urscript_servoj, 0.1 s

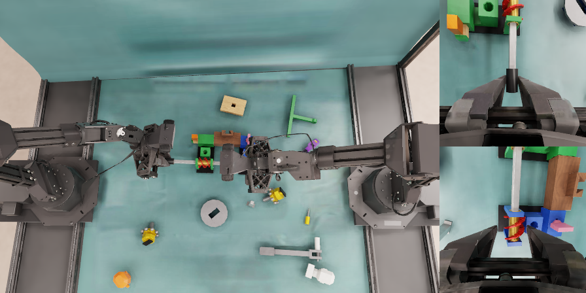R joints -5 10 29 -14 37 4, 72 -76 57, 18 24 -95, 98 -1 18, 44. L joints 29 -6 53 -48 29 68, 84 163 55, -16 -49 -86, -99 2 17, 16. Camera -159 -6 1039, 28 2 -96, 1 -100 -1
servoj([-0.0939, 0.1726, 0.4984, -0.2401, 0.6418, 0.0682]) # right
rq_move(94) # right
servoj([0.5003, -0.1076, 0.9177, -0.8432, 0.5064, 1.1805]) # left
rq_move(196) # left

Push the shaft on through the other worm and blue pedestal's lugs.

servoj([-0.1482, 0.1326, 0.5292, -0.0995, 0.6405, -0.0511]) # right
rq_move(96) # right
rq_move(211) # left
